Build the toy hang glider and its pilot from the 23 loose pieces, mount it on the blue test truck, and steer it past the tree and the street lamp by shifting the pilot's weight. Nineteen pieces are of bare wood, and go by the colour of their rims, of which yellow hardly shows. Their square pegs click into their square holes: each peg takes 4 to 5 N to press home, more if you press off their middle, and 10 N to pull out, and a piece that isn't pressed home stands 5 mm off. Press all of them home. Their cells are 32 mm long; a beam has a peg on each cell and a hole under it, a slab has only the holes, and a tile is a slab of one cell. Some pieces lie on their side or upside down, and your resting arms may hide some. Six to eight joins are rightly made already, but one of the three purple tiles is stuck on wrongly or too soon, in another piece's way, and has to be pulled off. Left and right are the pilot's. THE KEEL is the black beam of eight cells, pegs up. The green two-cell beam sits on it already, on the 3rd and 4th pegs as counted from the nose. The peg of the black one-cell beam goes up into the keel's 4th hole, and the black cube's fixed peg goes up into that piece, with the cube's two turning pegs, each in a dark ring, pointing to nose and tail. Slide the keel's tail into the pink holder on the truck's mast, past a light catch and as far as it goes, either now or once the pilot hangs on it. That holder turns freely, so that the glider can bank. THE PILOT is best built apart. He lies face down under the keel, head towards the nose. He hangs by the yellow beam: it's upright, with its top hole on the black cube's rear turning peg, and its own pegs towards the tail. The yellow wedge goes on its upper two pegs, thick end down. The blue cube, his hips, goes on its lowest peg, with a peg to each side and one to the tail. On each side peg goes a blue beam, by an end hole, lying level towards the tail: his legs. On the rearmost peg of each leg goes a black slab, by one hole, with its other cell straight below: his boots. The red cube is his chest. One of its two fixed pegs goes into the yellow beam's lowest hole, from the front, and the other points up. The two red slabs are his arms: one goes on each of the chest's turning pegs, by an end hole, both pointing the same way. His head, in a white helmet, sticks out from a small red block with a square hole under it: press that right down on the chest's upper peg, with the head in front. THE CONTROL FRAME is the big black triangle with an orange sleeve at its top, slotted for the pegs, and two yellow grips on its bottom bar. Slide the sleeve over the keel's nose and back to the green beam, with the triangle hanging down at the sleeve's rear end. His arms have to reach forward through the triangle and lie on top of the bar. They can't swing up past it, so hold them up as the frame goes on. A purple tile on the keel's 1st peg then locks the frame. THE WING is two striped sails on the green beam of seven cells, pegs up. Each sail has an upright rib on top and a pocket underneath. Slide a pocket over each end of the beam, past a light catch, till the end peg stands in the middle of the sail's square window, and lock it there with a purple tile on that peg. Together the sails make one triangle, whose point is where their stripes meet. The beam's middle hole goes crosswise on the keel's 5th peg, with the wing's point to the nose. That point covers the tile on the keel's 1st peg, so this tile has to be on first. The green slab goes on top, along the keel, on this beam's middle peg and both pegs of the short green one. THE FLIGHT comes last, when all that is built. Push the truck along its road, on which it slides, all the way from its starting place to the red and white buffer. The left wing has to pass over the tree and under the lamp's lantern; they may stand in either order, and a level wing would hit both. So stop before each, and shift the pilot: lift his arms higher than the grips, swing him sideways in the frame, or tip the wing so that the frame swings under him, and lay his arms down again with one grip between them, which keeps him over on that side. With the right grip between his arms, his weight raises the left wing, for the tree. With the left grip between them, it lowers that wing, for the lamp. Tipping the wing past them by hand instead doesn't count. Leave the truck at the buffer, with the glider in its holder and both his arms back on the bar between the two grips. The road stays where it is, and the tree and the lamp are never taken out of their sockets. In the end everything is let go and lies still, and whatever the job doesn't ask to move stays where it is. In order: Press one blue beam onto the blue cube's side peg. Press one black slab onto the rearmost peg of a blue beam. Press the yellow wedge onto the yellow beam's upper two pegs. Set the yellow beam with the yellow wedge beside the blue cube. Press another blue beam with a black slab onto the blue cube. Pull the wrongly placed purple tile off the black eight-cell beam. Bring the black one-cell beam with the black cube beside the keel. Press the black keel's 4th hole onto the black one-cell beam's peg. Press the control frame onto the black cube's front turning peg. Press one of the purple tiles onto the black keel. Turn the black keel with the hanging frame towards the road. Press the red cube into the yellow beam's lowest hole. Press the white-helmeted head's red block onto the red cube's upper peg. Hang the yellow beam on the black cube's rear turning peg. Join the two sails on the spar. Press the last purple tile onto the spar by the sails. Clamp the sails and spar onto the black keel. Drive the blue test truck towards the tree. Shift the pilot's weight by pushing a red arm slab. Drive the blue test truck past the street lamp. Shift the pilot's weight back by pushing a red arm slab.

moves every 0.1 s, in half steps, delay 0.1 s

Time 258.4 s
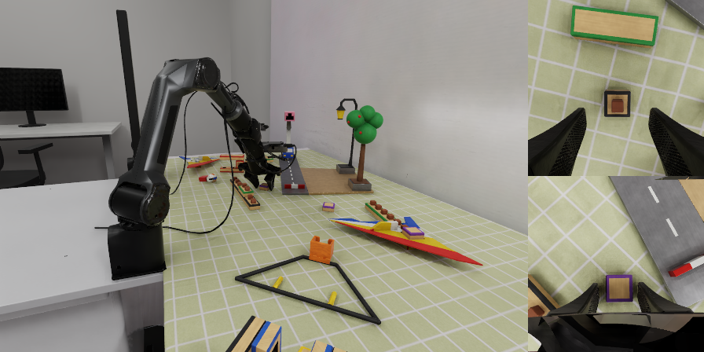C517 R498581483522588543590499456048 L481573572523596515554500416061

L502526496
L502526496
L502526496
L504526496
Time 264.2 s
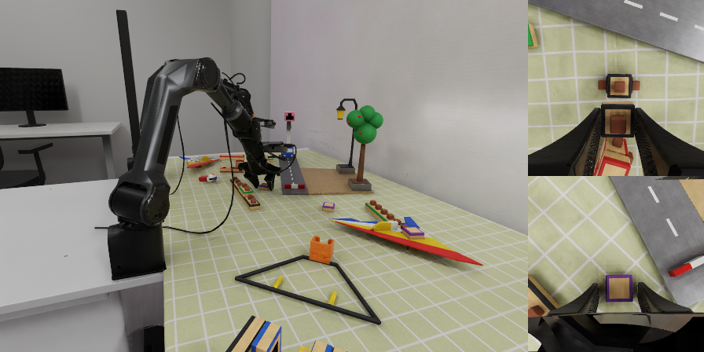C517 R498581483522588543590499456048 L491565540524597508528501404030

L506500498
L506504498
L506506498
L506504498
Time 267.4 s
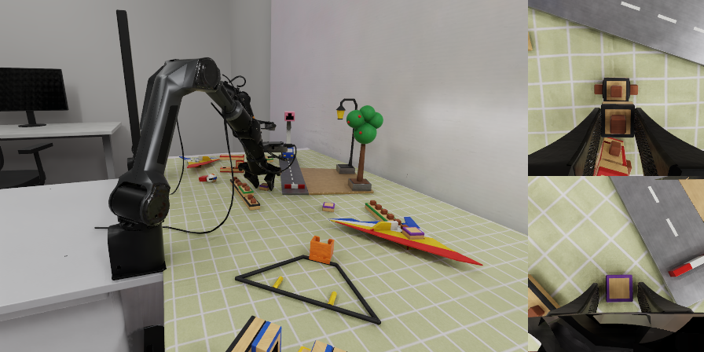C517 R498581483522588543590499456048 L493567539527596508528500404031

L514510509500500506490
L506512506500500508490
L506512504500500508490
L506512506500500506490
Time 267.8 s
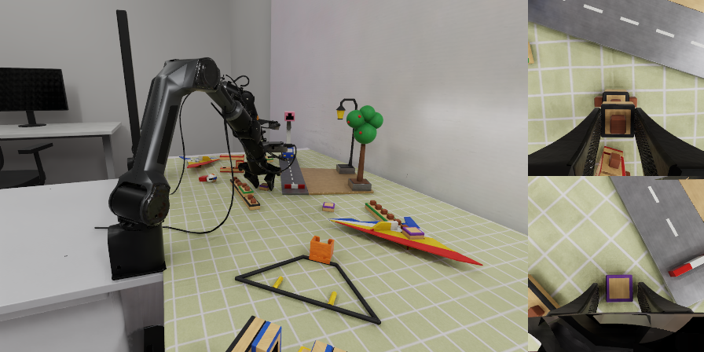C517 R498581483522588543590499456048 L496567540527596508528500404031

L506514506
L504516506
L500514504
L498510502
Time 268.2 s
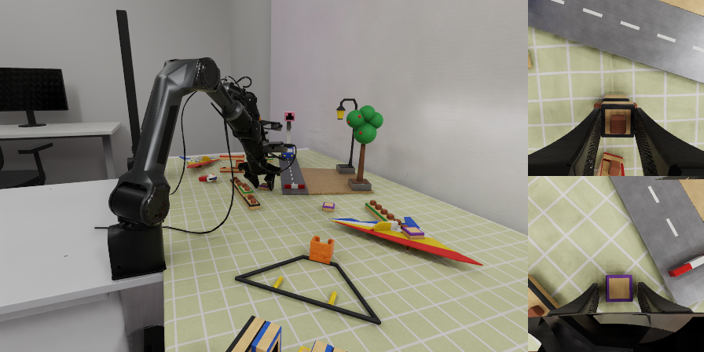C517 R498581483522588543590499456048 L498568541527596508528500404031

L496508502
L496506502
L494508502
L494508502
L494508502
L494508502
L494508502
L494508502
L494508502
L494506502
L496504502
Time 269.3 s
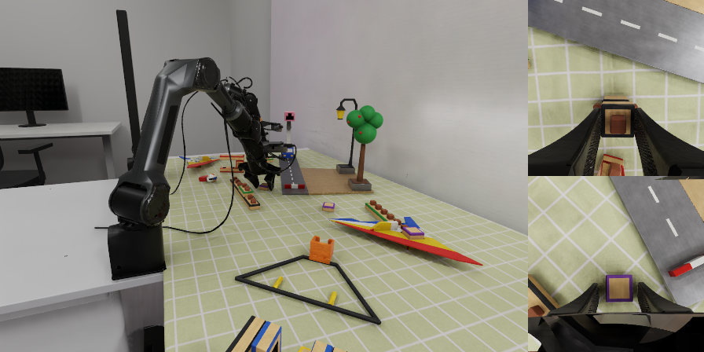C517 R498581483522588543590499456048 L498569541526596508528500404031

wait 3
L498504500
L498508500
L498508500
L498510500
L498512500
L498514500
L498514500
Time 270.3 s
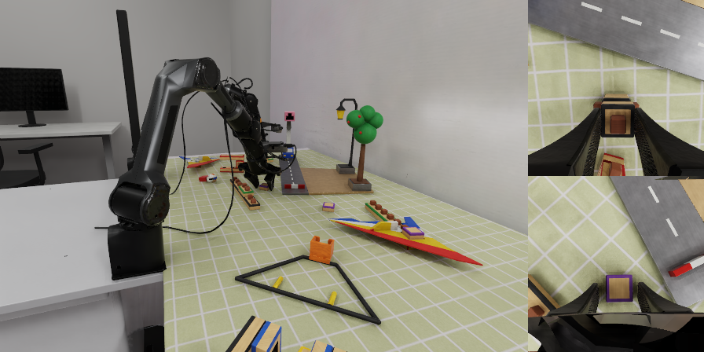C517 R498581483522588543590499456048 L498569541525597508528500404031

L500514500
L500512500
L498512498
L498510498
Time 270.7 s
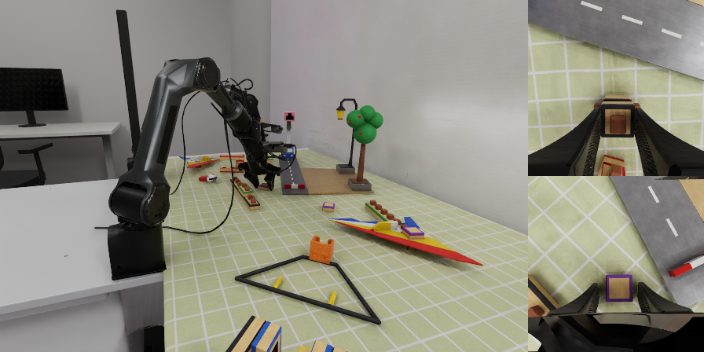C517 R498581483522588543590499456048 L498570541525597508528501404031

L498508500
L498508500
L498508500
L498508500
L498508500
L498508498
L500506498
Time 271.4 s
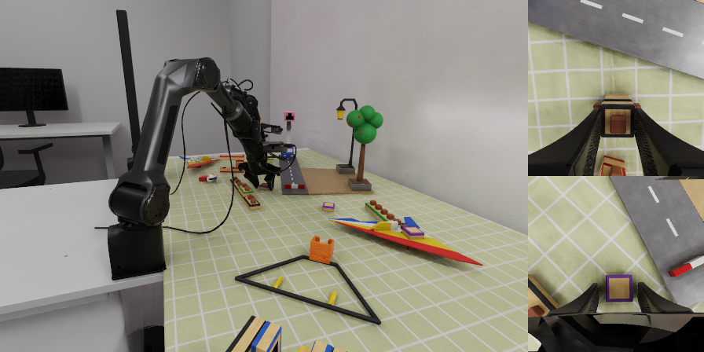C517 R498581483522588543590499456048 L498571541525597508528501404031

hold
hold
hold
L488522495500502506490
L478542493499502512490
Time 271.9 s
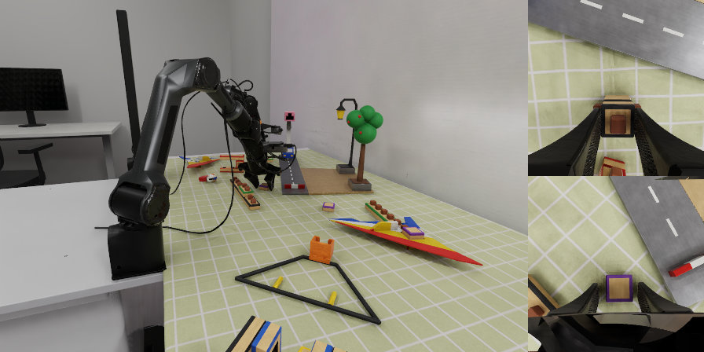C517 R498581483522588543590499456048 L498571541525596508528501404031

L468558490497502518490
L459574488495502526490
L455574486493500528490
L451580485492500530490
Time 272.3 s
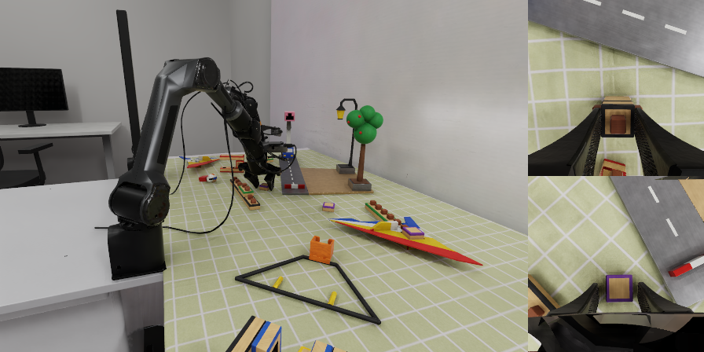C517 R498581483522588543590499456048 L497572541525596508527501404030

L453578486493500528490
L455576486493500528490
L455574488493500528490
L457574488493500528490
L472550493495500518490
L488522499498500506490
L496508502500500500490
L504494502502500496490
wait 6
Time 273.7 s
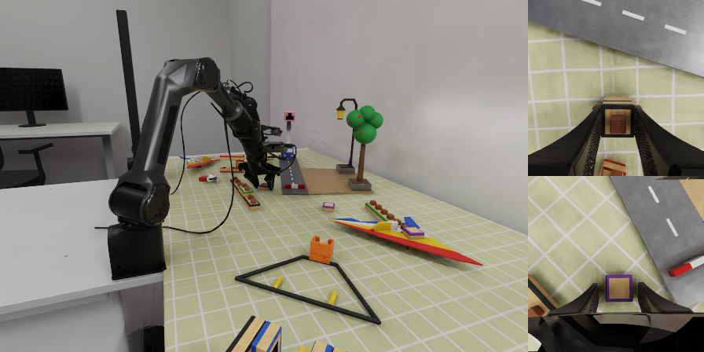C517 R498581483522588543590499456048 L497572541526596509527501404030

hold
R495478488 L498472494500502502490
R491454476 L495446488500506502490
R493442450496500500523 L480434465502524504490
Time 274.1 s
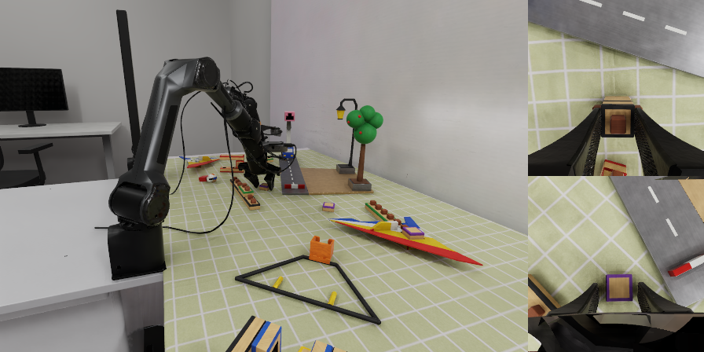C517 R498580482522588543590499456048 L497572541525596509527502404030

R498442432492498500523 L469426446504544504490
R511462400484494499512 L458440426504564506490
R526480375478492499500 L446458415504572508490
R535492356476492503500 L437472405503578510490
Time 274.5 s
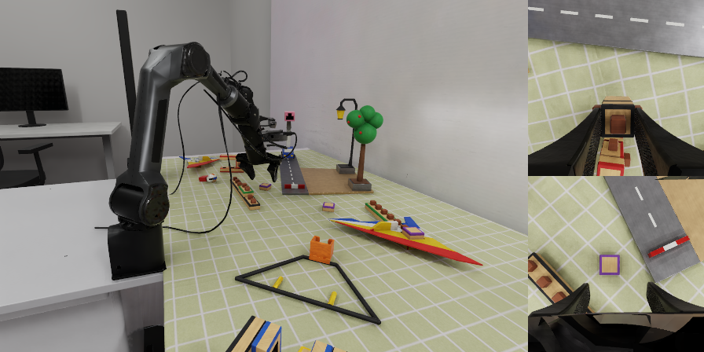C517 R498571471522589539591496458070 L493562534525597506504506400030

R538494350476492503500 L435476403503582510490
R538494346478492505500 L435478403502586508490
R536492348480494507500 L437480405502586508490
R534492348482496509500 L437484405500586506490
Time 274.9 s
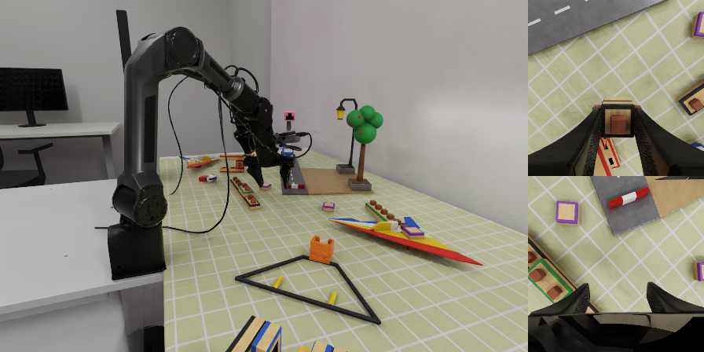C517 R506569447520594528592492463071 L484559519522598499459508409030

R532494347484498509500 L435488405500586506490
R532492349487500511500 L435492407498586506490
R532492349491502512500 L435494407496586506490
R532492351495504512500 L435496409494586506490
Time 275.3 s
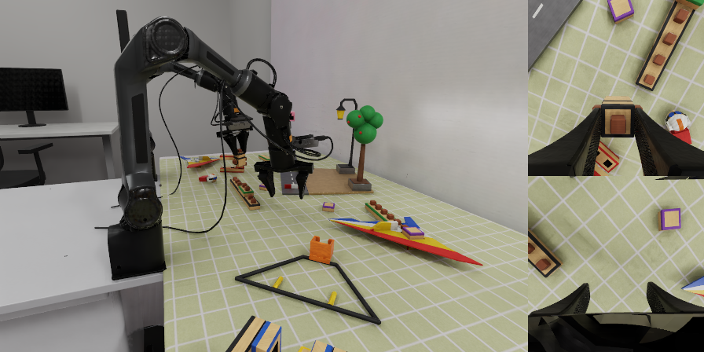C517 R514567422516597520593492463071 L475558505518598491422508438030

R530492353497504512500 L435498409494588506490
R530490355501504510500 L437502411494588506490
R533486360504504508500 L436504413492586506490
R533490374506502506500 L436506417490582507490
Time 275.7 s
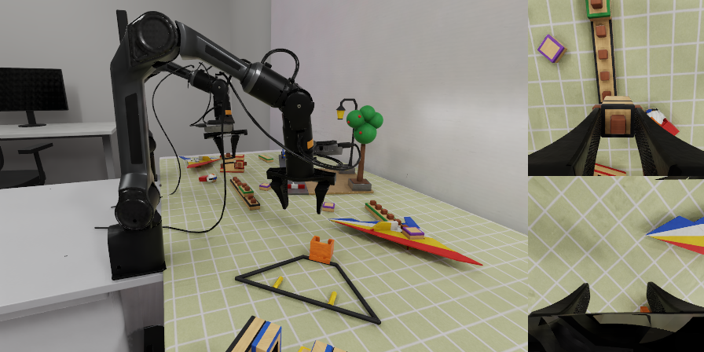C517 R520565397511598517591496460071 L466560492509598483402506481030

R528496385508502504500 L438508421490580507490
R522510417508500502500 L442512427490574507490
R517524441508498502500 L445518433489568509490
R510522470506498502500 L455534448491552512490
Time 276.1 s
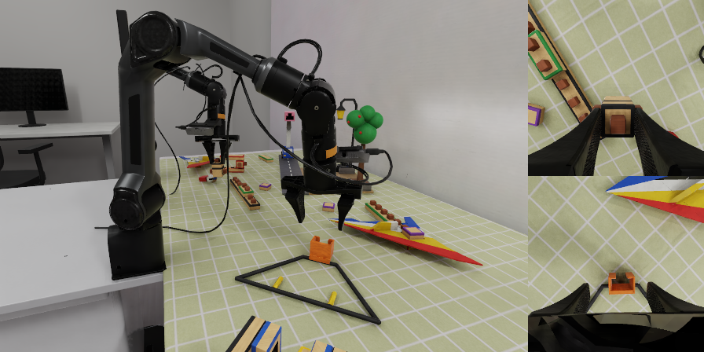C517 R526565379511598519591498458071 L459562480500597478403506523030

R505512490 L464546460493538512490
L475544477495522510490
L487536485496510506490
L495530490496504502490
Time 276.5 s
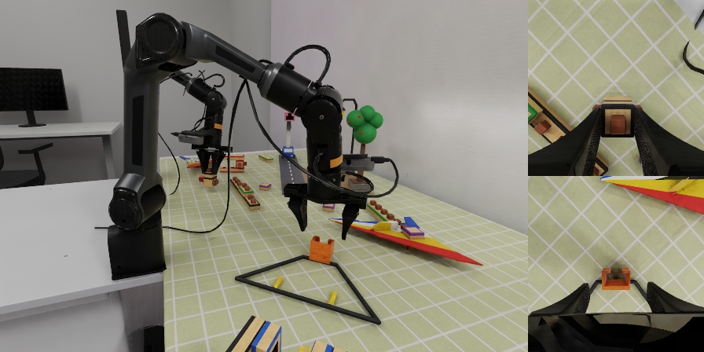C517 R526567376510597520591500459071 L454568475491597477409502542030

L495528490
L493518490496502504490
L492508492496502504490
L492502492496502506490
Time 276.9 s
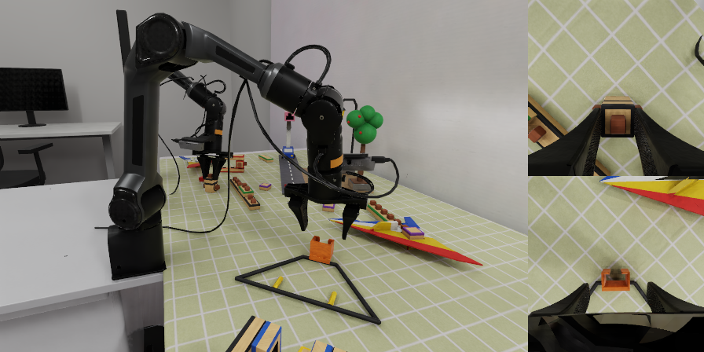C517 R527567376510597521591500458071 L454572475492597477410503543030

L490502491496502506490
L490502491496502506490
L492502492496500506490
L492502492496500506490
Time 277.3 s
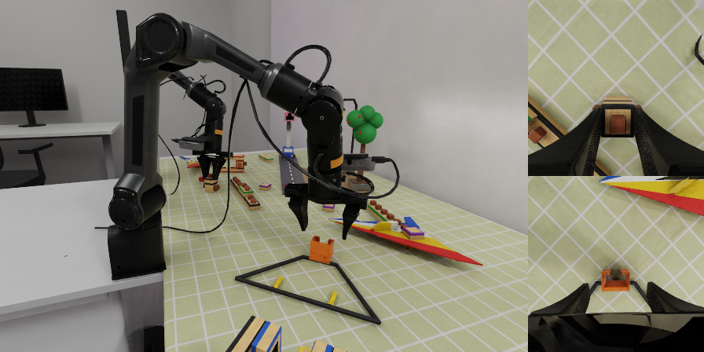C517 R527567376510597522591500458071 L454572475492597477410503543030

L492502492498500506490
L492502492498500506490
L492502492498500506490
L492502492
L492502492
L492502492
L492502492
L492502494
L492502494
L494502494498500504518
L494502494498500504518
L494502496498500504515
L496498498
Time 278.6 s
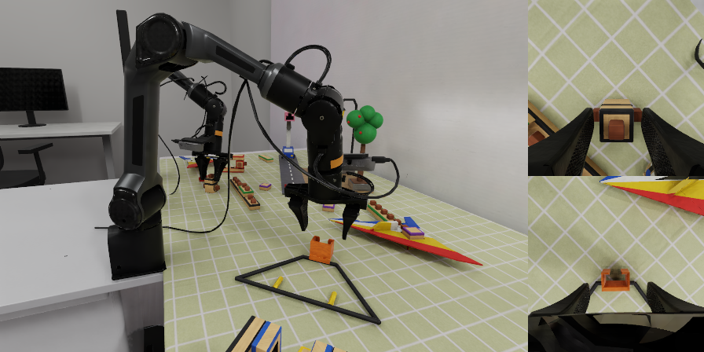C517 R527567376510597522591500458071 L454573474491597476410502543047

L496496500
L496496502
L498496502
L498496502
L498496502
L498496502
L498496502
L498496502
L498496502
L498498502
L498498500
hold
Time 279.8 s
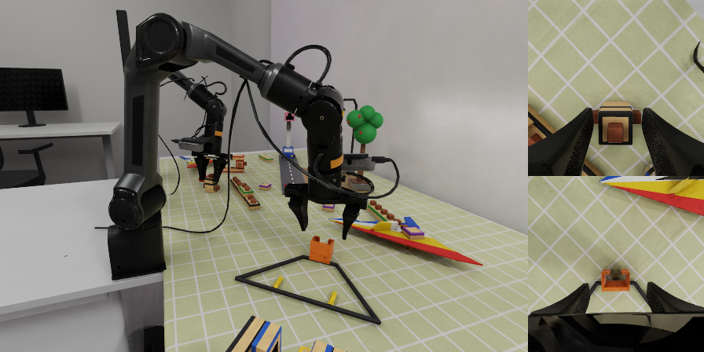C517 R527567376510597522591500458071 L453573474490596475410502543047

hold
L504472508
L507446516
L530436506502484500514
L552440495506468498514
L575464476508448496507
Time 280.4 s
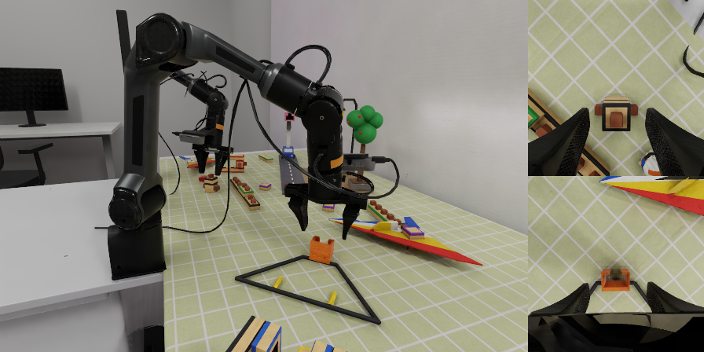C517 R527567376510597522591500458071 L455566474490596475408501540057

L588488462508434498500
L593504453504430498500
L597508449502426496500
L595508453498432494500
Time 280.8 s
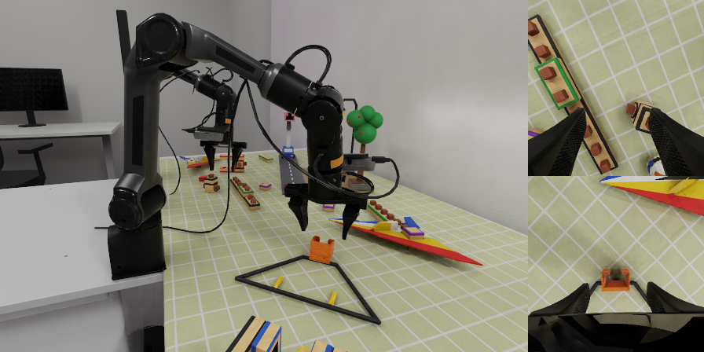C517 R527567376510597522591500458071 L467564468496597476400498507061

L588510455496436494500
L574518462496450494500
L562526465496460494500
L543518478498476494500
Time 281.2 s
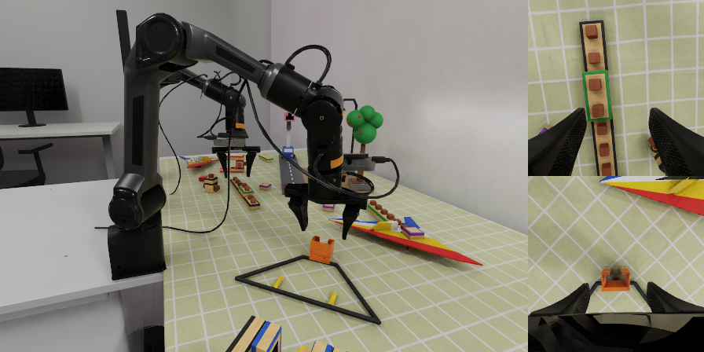C517 R527567376510597522591500458071 L478567461504597476403498474061

L529508487500488492500
L520498495500496492500
L520494495500498492500
L518494497498498492500
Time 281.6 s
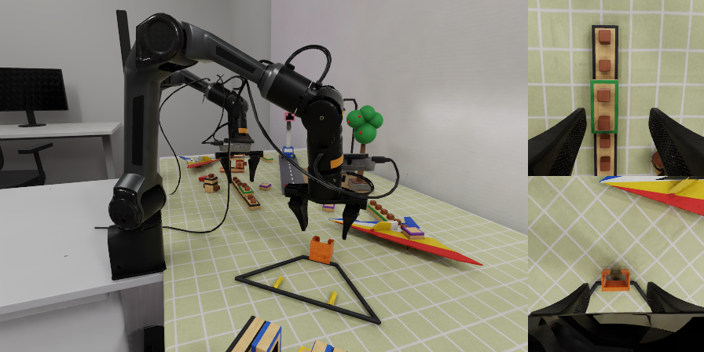C517 R527567376510597522591500458071 L480570460506597476405497468061

L518494497500498492500
L516494497500498492500
L516494497500498494500
L516494497498500494500
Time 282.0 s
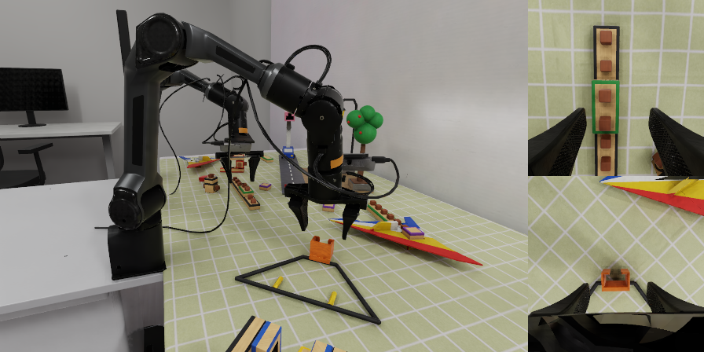C517 R527567376510597522591500458071 L481570460506597476406498467061

L516494497498500492500
L514496497500500494500
L514496497500500494500
L514496497500500494500
L514496497500500494500
L514496497500500494500
L514496497500500494500
L514494497500500494500
L514494497500500494500
L512496497500500494500
L510498499
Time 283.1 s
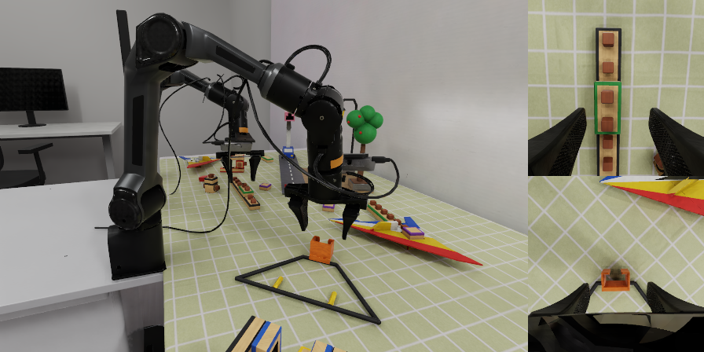C517 R527567376510597522591500458071 L481569459507597476406498467061

L510498499
L510498499
L512498499
L510498499
L510498499
L512502497
L512508495
L514514493
L514516493498500496500
L512516493
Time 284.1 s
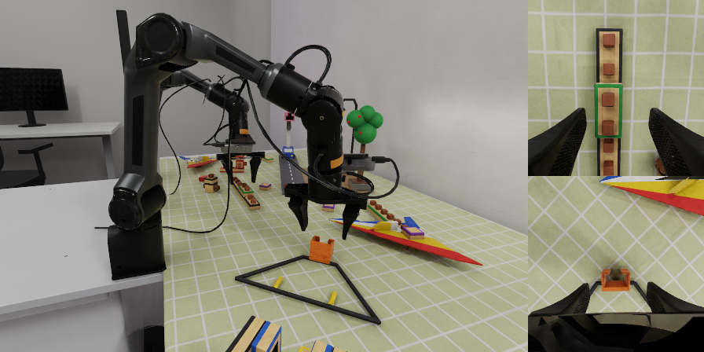C517 R527567376510597522591500458071 L482571459507597476406499467061

L512516493
L510512493
L510512493
L511514491
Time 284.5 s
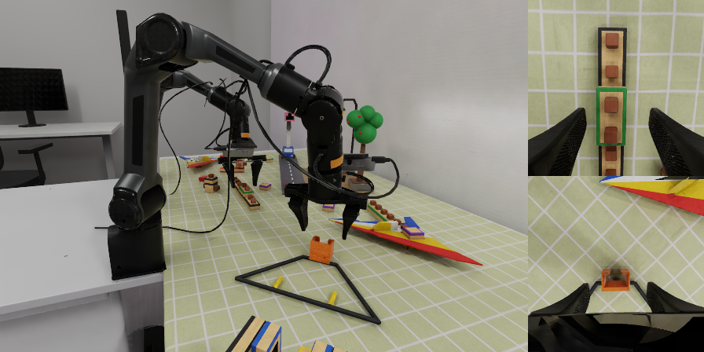C517 R527567376510597522591500458071 L483573459507597476406499467061

L511516491
L513516489
L512516491
L515516489
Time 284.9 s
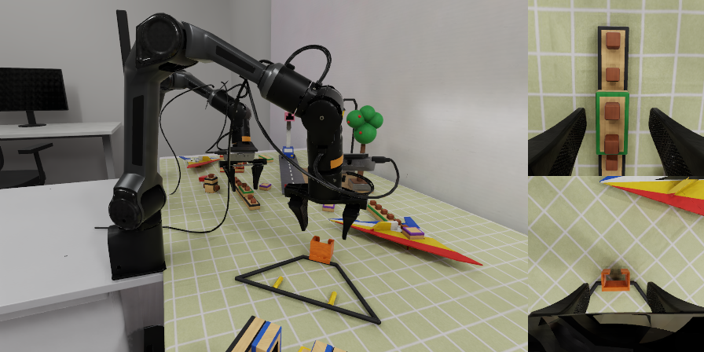C517 R527567376510597522591500458071 L483576458507597476406498467061

L512510491498502494500
L512510491498502494500
L511510491496500494500
L511514491
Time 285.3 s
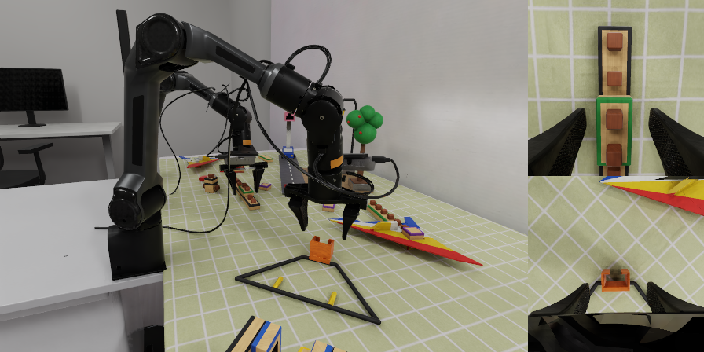C517 R527567376510597522591500458071 L484578457507597476405499468061

L509518490
L504520492
L502516494
L502510496
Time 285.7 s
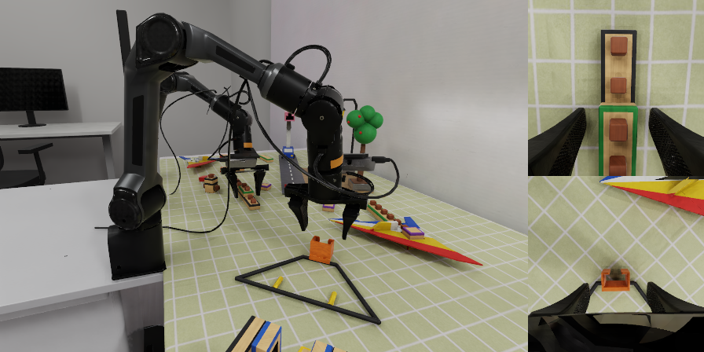C517 R527567376510597522591500458071 L485580456508597475405500467061

L502506496
L502504496
L502504496
L502504496
L502504498
L502504498
hold
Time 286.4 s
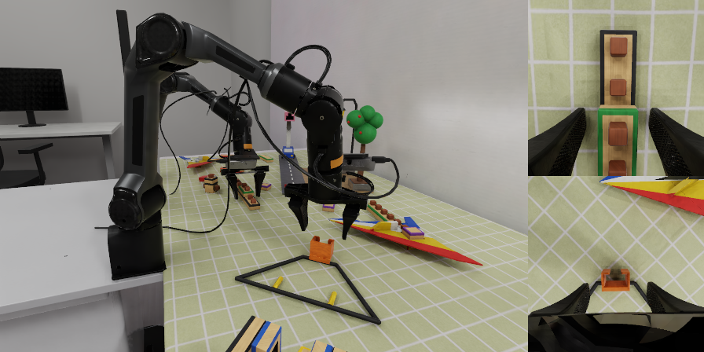C517 R527567376510597522591500458071 L485581456509596475405500467061

hold
hold
hold
L500502498500500500460
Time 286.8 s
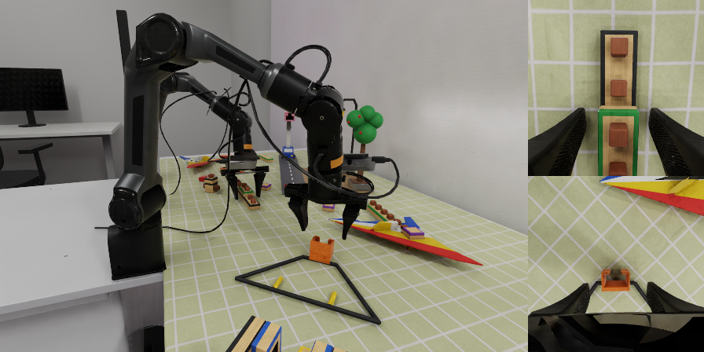C517 R527567376510597522591500458071 L485581456509596475406500467061

L500500500500500500460
L500500500500500500460
L500500500500500500469
L500498500500500500469
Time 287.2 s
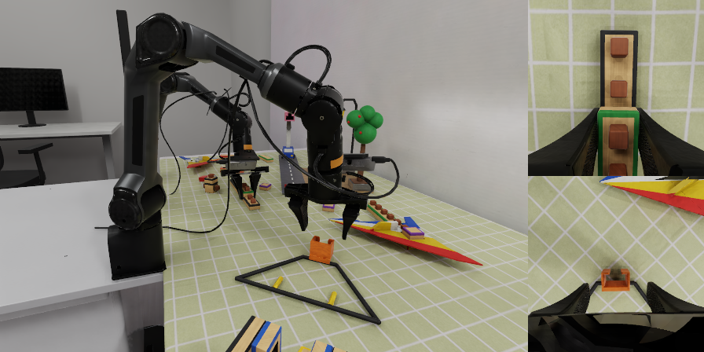C517 R527567376510597522591500458071 L485581456509596475405500467031

L500500500500500500469
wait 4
L500474500
L498448500
L484422503502486500490
L472400507502474498490
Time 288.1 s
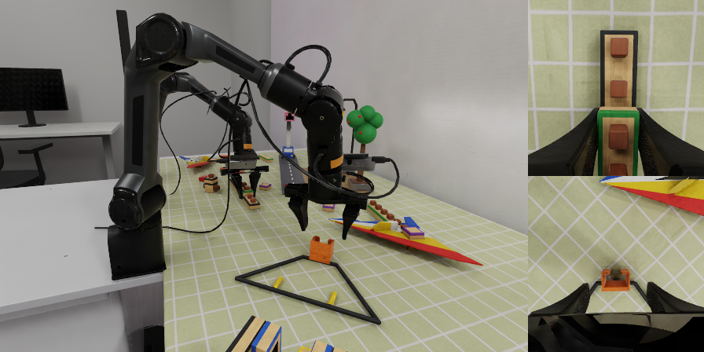C517 R527567376510597522591500458071 L485580456509596475406500467031

L457398510502460496490
L445412513502454496490
L437430517502450500490
L435440517500448500490
